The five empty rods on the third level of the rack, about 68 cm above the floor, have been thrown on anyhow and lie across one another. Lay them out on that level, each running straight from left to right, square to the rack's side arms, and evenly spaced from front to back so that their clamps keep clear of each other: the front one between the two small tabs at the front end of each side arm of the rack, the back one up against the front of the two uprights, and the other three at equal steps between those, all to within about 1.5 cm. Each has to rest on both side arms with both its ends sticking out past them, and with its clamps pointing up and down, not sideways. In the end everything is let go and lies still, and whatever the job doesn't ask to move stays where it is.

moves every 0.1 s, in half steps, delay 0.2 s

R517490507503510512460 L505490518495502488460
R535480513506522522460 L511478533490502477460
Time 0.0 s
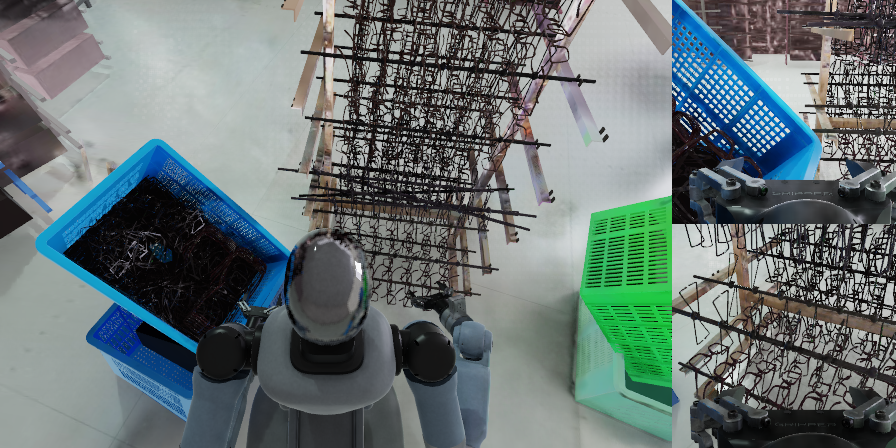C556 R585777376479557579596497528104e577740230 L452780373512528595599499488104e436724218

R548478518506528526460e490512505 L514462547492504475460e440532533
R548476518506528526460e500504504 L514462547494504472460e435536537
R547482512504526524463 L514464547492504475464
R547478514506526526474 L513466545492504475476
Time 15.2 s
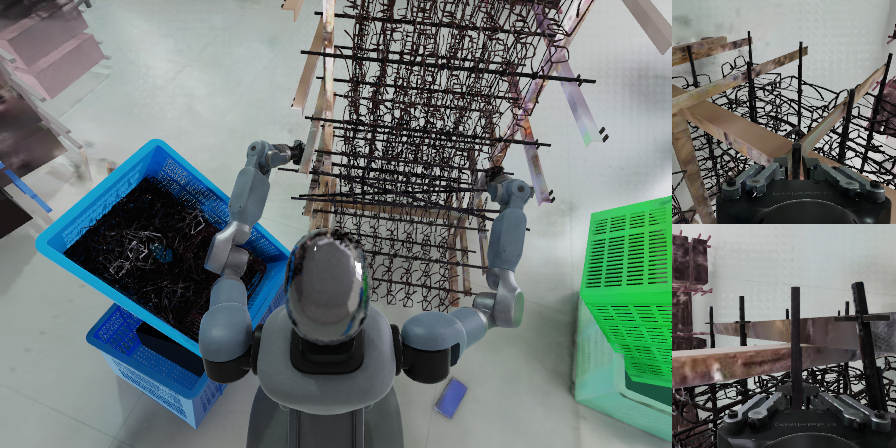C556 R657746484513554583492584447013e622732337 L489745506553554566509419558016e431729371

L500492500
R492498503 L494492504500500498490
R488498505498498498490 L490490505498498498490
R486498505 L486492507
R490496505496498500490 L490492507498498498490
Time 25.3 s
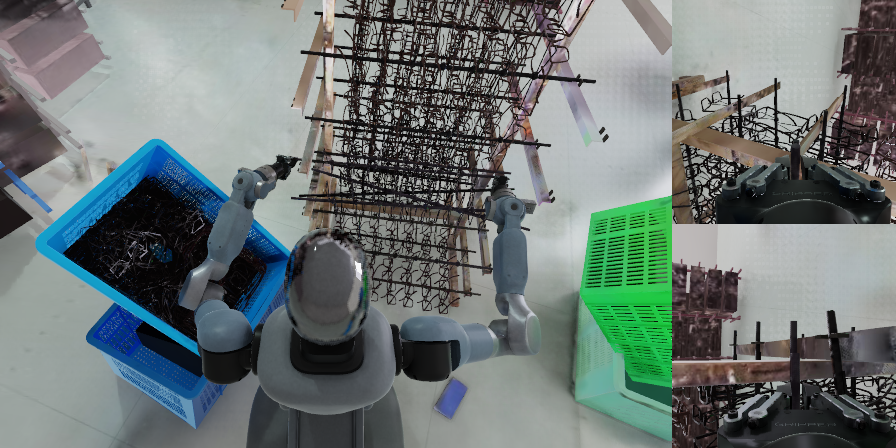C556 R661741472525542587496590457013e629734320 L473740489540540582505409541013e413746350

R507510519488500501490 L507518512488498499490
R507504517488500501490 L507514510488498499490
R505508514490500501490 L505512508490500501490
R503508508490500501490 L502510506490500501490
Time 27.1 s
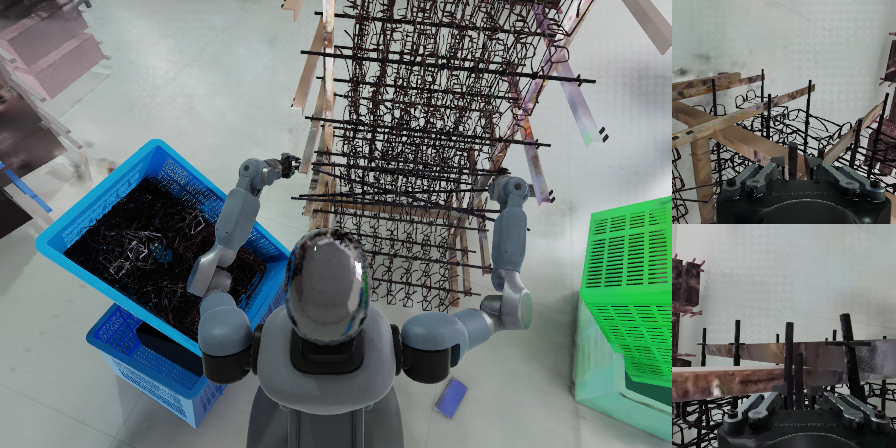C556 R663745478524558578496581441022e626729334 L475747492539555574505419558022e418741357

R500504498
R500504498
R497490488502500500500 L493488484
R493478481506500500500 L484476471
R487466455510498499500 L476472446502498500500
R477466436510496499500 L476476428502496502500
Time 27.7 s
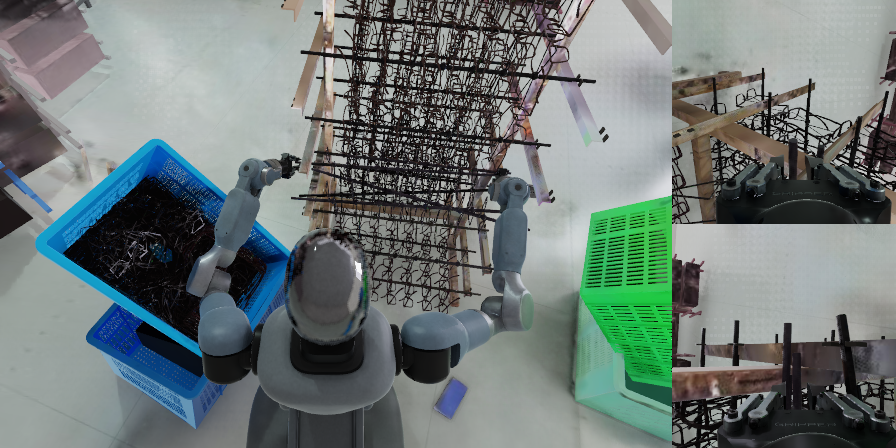C556 R663744476525557579495582442022e627729330 L474745489539555574505419558022e416742355

R472474420510494497500 L487486413500496502500
R465480414510492499500 L495488410502496502500
R465486408508494499500e506524399 L495494408502496504500e476530444
R467484408506494500500e493530406 L495496408500496504500e476526446
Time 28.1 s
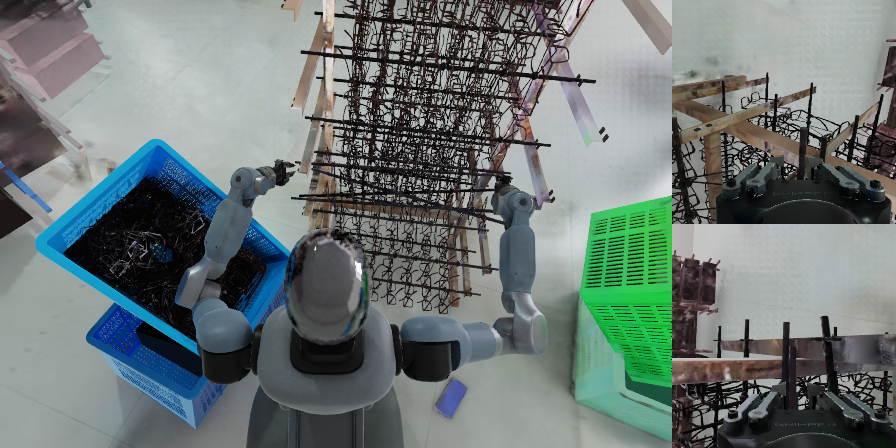C556 R657738459521551584497586449022e631732312 L470741471535555575503419558022e409746345

R467486408500492504500 L497494408500496502500
R471488406492492505500 L495494408500494504500
R475484408488494503500 L499498406500494504500
R473486408486494503500 L501498408500496504500
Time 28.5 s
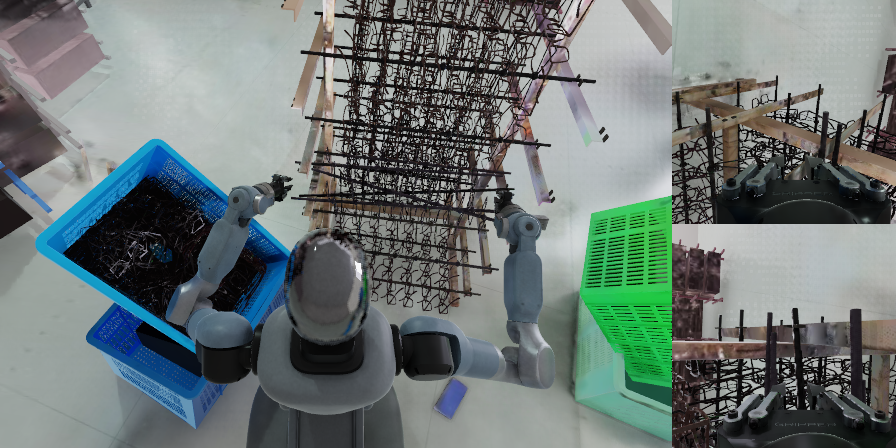C556 R652736442517552584497585447022e631735297 L469741456532556576503419558022e404749336

R478486417488494503500 L500500416
R480488427490494503500 L498498426502496502500
R489494461494498502500 L499500458e478492476
R497496488 L503500482e485490493
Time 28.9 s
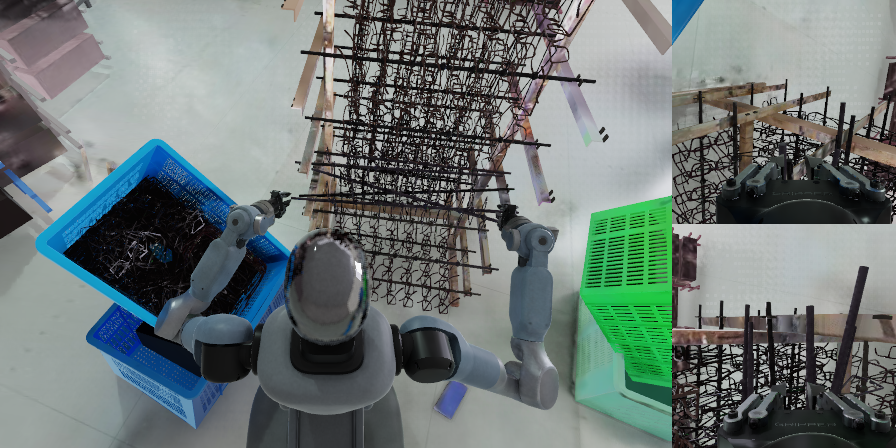C556 R648735425512560579498580439022e630736289 L469740439528556578502419558022e399750328

hold
hold
hold
hold
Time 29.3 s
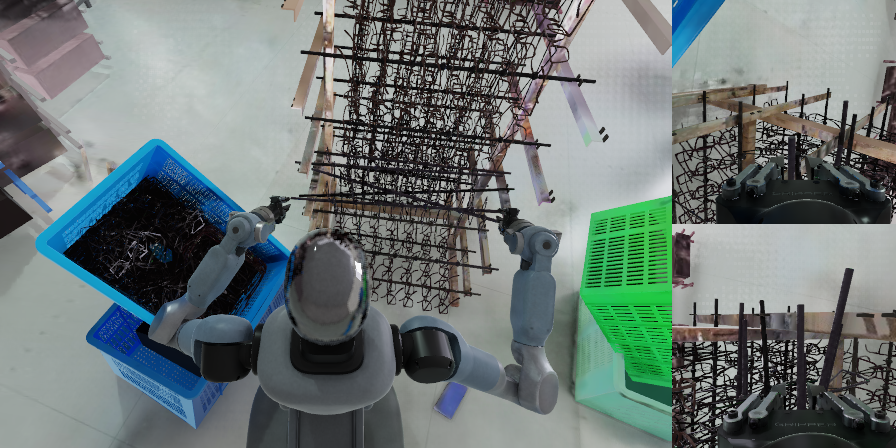C556 R647734424512561578497579439022e630736288 L469740437528556578502418558022e397750326

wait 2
R501514514498500500500 L505514516
R504524524494500500500 L508524529498500502500
R504524520 L508522525
R503516518496500500500 L506516522
R503518518 L508514521
R503514518 L507516519
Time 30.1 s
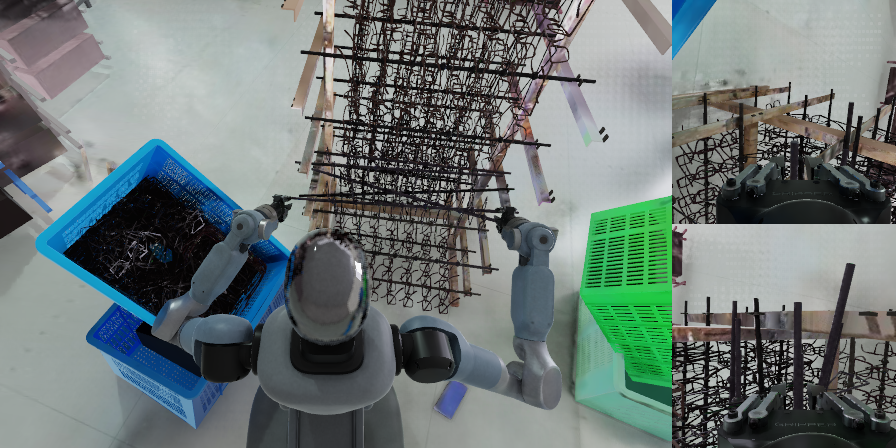C556 R648739427511564576497577436022e632734290 L471744442527557578503419558022e399750328

R503514514498500502500 L505512516
R503506510 L503508512
R503504510 L503508510
R503506512 L503506512
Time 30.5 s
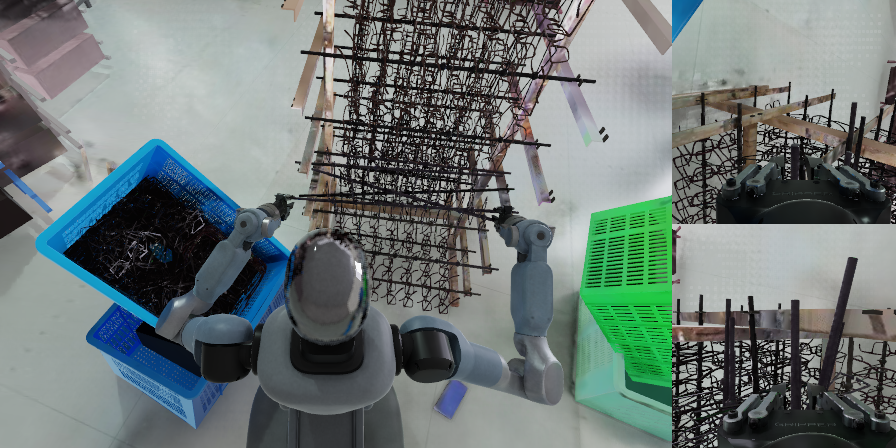C556 R648741430511565575497576435022e633733292 L472746444527557577503419559022e401751329

R503508512e495510512 L503508512
R503506512e495512514 L503508512
R499506510 L503508510
R500504506 L502504506
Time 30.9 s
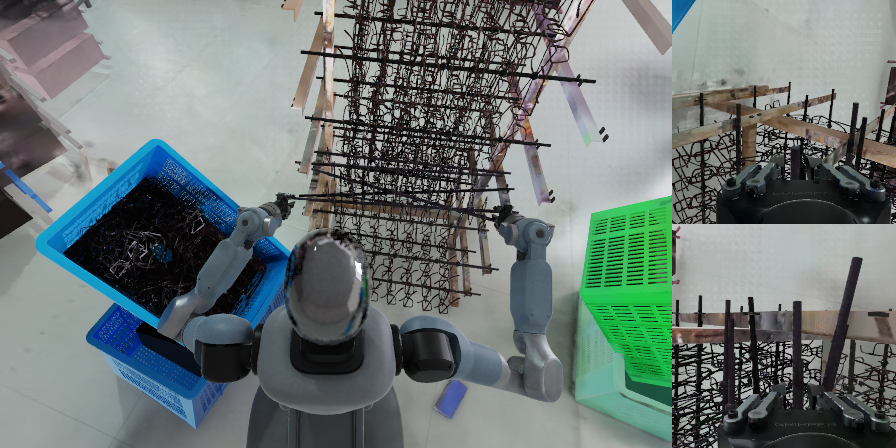C556 R648742432511565575497576435022e633733293 L472748446527557577503419559022e401751329

L500500504
hold
hold
hold
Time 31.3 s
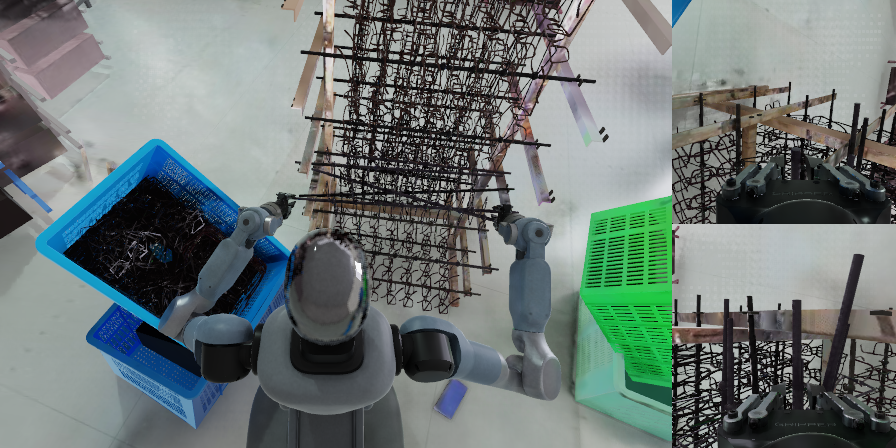C556 R648743433511565576497576435022e632733294 L473748447527557577503419559022e402751330

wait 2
R500500500500500500478 L500500500500500500477
R500500500500500500478 L500500500500500500477
R500500500500500500486 L500500500500500500486
R500498500500500500488 L500502500500502500488
R500498500500500500488 L500502500500502500487
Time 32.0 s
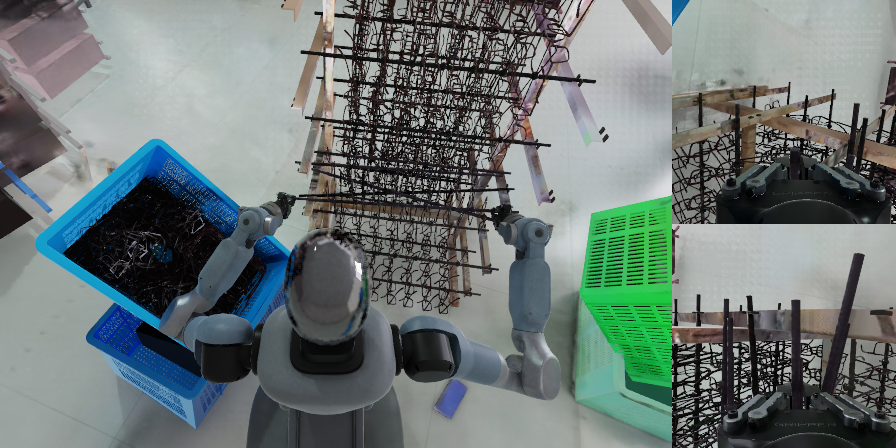C556 R648743433511565575497576435013e632733294 L472748447527557577503419559013e402752330

R500498500500500500488 L500500500500500500487
hold
hold
hold
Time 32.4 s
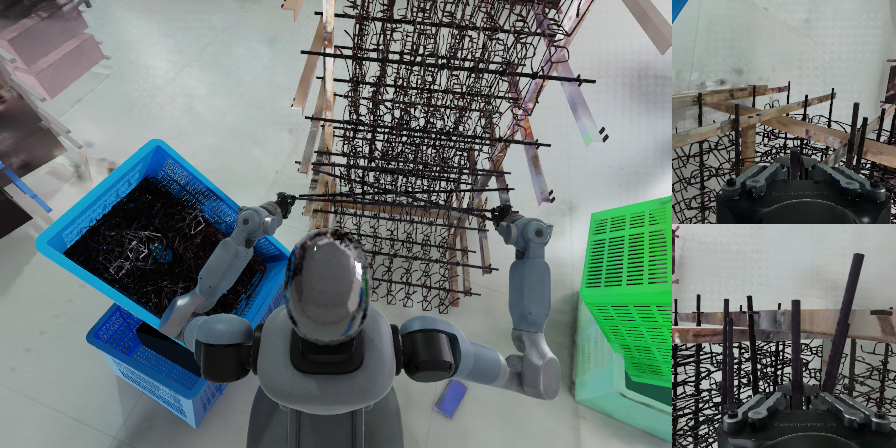C556 R648743433511565575497576435013e632734294 L473748447528557577503419558013e402752329

hold
R498478498506500498490 L500488498506500498490
R498458496514500495490 L500474496512500495490
R497428492524500494490 L500454496522500494490
R497412490527500492490 L500444494527500492490
R500412480529500490490 L503454488529500492490
R504422472531500490490 L509468483529500490490e515536431
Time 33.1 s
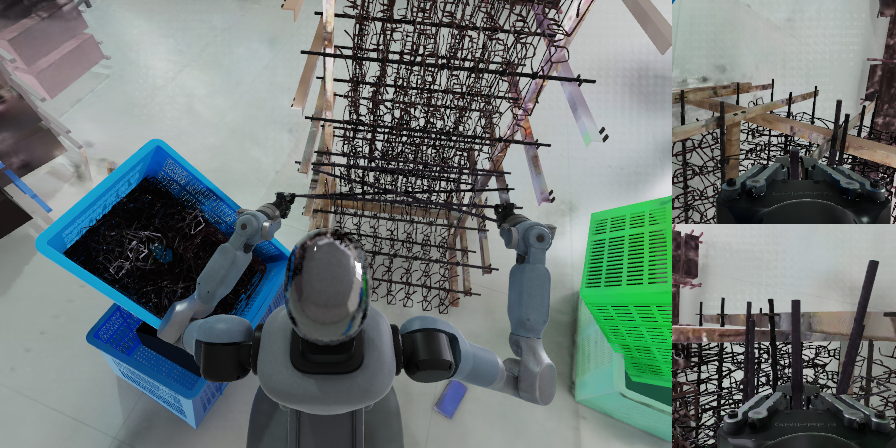C556 R648731431513554583500584446013e629738291 L473741447530545584499412548013e402754323

R504448474523500492490 L509484485521502492490e518530442
R505470456514502495490 L508494477514504495490
R505484437510504497490 L510498467510504497490
R505490435510506497490 L509500465508504497490
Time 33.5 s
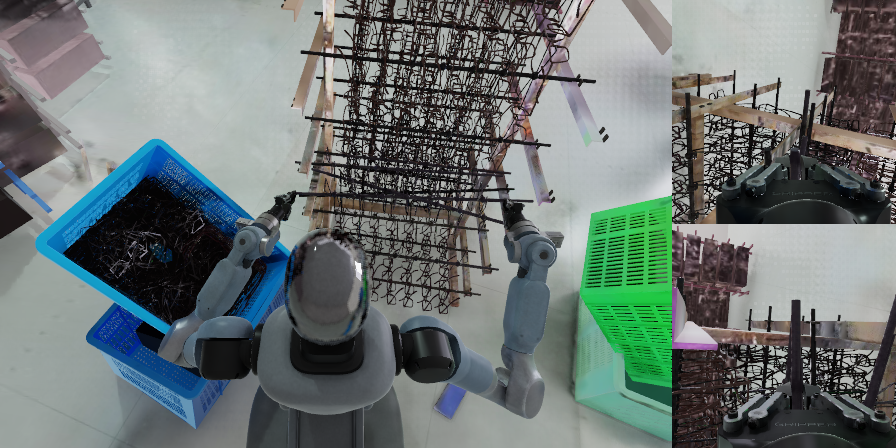C556 R649720426516539591504591459013e622745285 L474737444532530590495406533013e403759313

R504518446498506502490 L506506471496504502490
R505542454486504507490 L504512474486504507490
R505538463486504507490 L505506482488504507490
R504546478483502507490 L503506490485504509490
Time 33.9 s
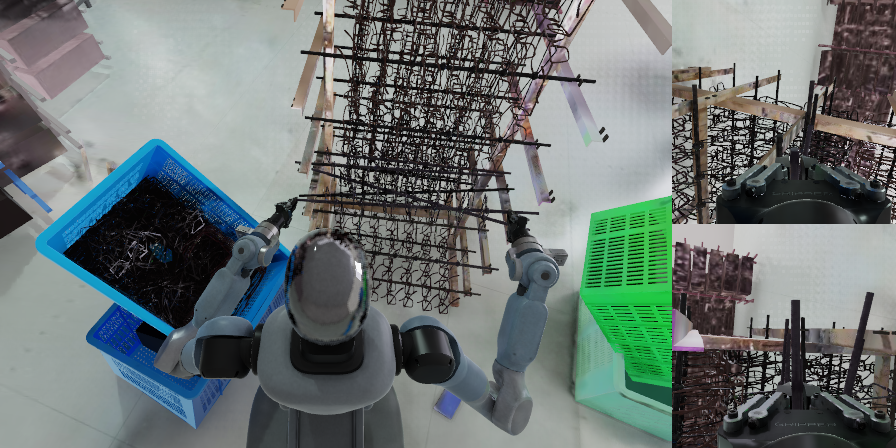C556 R650725414518542589501590457013e617749279 L476739438534533588497407536013e402758309

R503558488479502510490 L502512494479502510490
R504552496481502507490 L500506498483502509490
R502544498484500505490 L500508500486500507490
R502540498486500505490 L500510500488500505490
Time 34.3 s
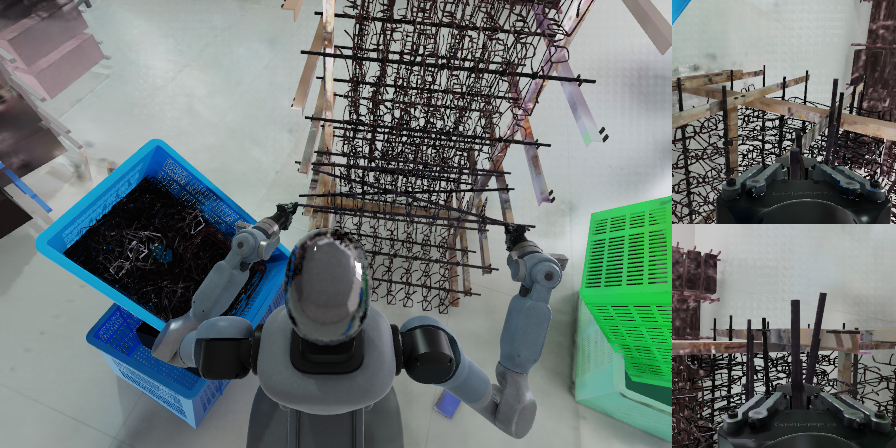C556 R651735411517554582496584446013e619747277 L476743435534547582504413548013e400756316

R502536498488500505490e517476489 L500510500490500505490e508498523
R500530498492500505490e517476485 L500506502494500504490e505498518
R502522498494500502490 L502504502496500502490
R502520498494500502490 L500504502496500502490
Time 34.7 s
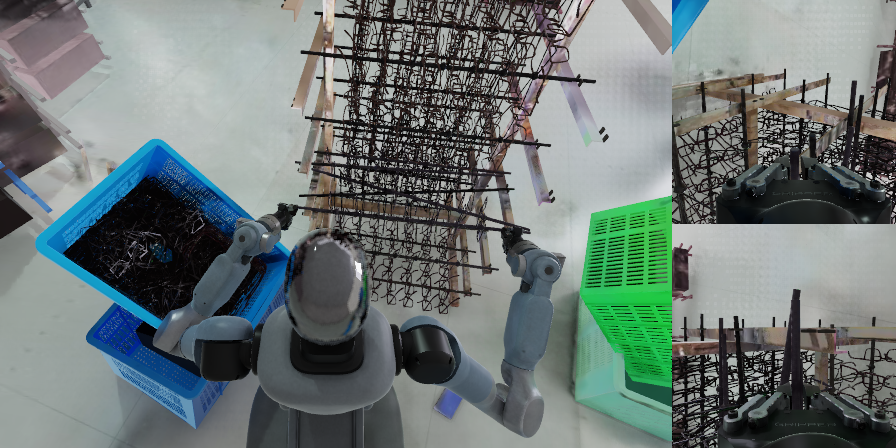C556 R651741411515561578493579440013e621744277 L476745435532554578507417555013e400754321

R500516498 L500502502
R500514498496500500490 L500502502498500500490
R500514498 L500504502
R500516500496500500490 L500504502498500502490
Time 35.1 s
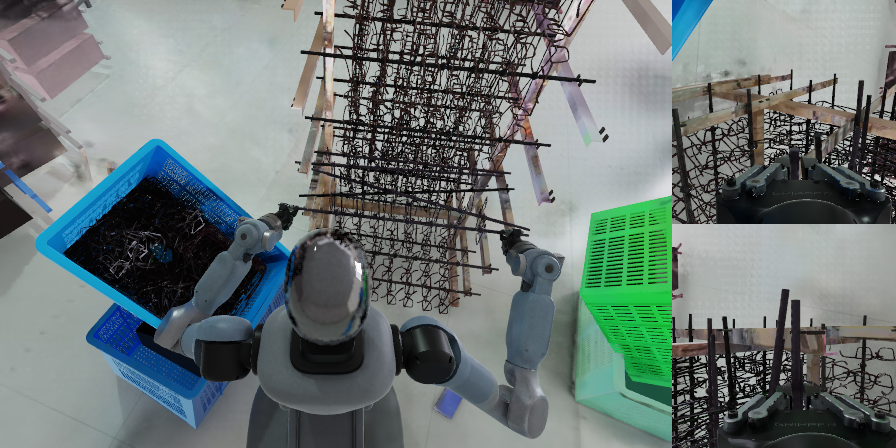C556 R651744410514563576492577437013e623742276 L476747435531556577508418557013e400753323

R502514500e509486491 Le491488509
R500508500e507488491 Le490490507
hold
hold
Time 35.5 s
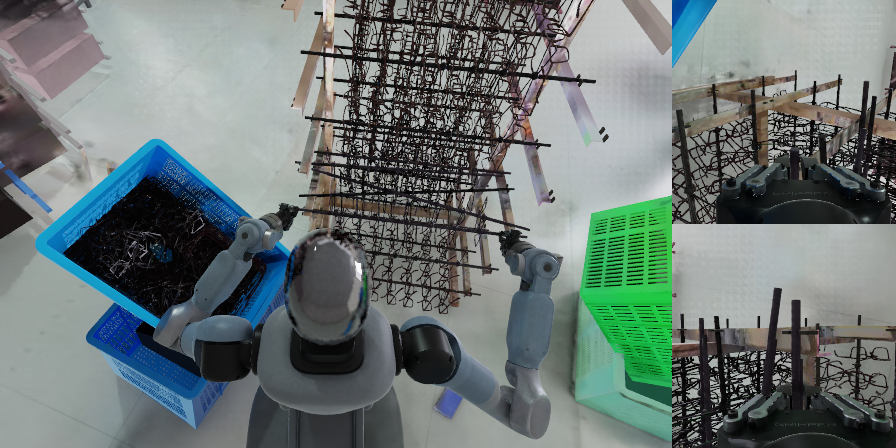C556 R651747410514565575492576436013e623741276 L476748435530558576509419558013e400753323

hold
R500500498500500500514 L500498502500500500514
R500500498500500500511 L500498502500500500510
R500498500500500500509 L500498500500500500508
hold
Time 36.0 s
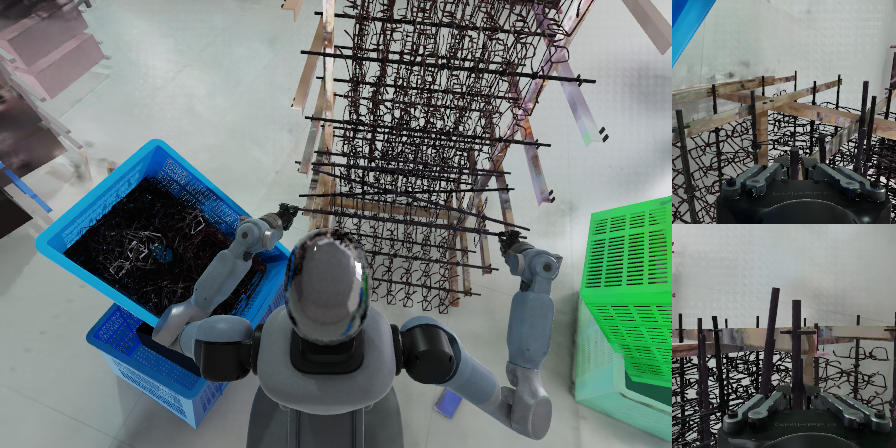C556 R651747410514564575492577436021e624741275 L476747435531557576509419558021e399752324

hold
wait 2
R499490484 L493488483
R496476470 L485474467
R496464474498504500500 L491460493496506498500
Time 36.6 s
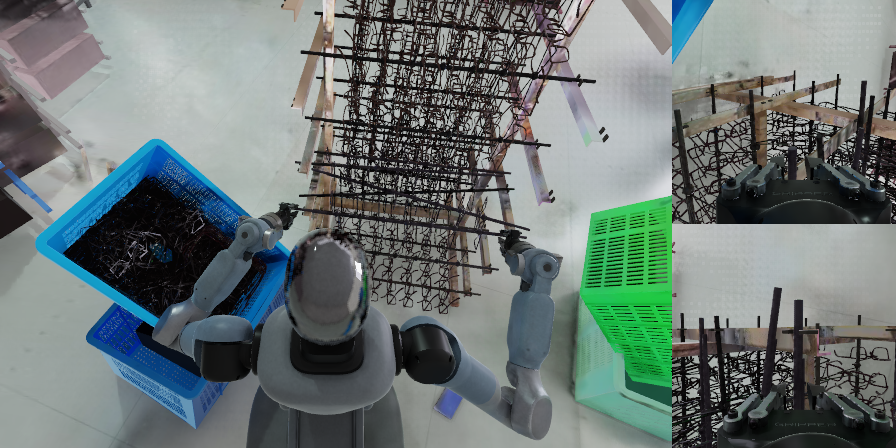C556 R651746409514565575492576436022e624740275 L476747434531558576509419558022e399751325

R495460484498508502500 L500458522494514496500
R499470508498510502500 L505466570494516494500e501466566
R504482526498512500500e533460516 L513482593492516495500e512464579
R505496534496510500500e535454517 L514492607492516495500
